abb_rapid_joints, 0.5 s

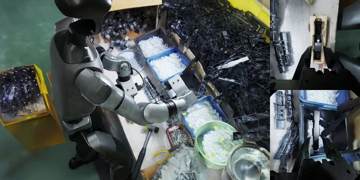R joints -55 -29 29 50 -16 -15 55, 355 -100 59, 27 54 -80, 95 -2 31, 30. L joints -33 23 -62 -24 29 71 -60, 150 -13 35, -4 -38 -92, -100 6 2, 31. Camera -65 -563 995, 23 51 -83, 91 -41 0
T_ROB_R: MoveAbsJ [-55.0,-28.5,28.5,50.4,-16.0,-14.9,54.7], vmax, fine, tool0;
T_ROB_R: g_MoveTo 30.2;
T_ROB_L: MoveAbsJ [-33.1,23.4,-62.4,-23.9,29.3,71.1,-60.5], vmax, fine, tool0;
T_ROB_L: g_MoveTo 30.8;

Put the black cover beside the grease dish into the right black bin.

T_ROB_R: MoveAbsJ [-44.1,-42.3,22.2,13.6,-10.2,4.8,66.3], vmax, fine, tool0;
T_ROB_R: g_MoveTo 30.7;
T_ROB_L: MoveAbsJ [-42.1,30.3,-65.4,-42.2,31.5,88.0,-71.2], vmax, fine, tool0;
T_ROB_L: g_MoveTo 31.4;
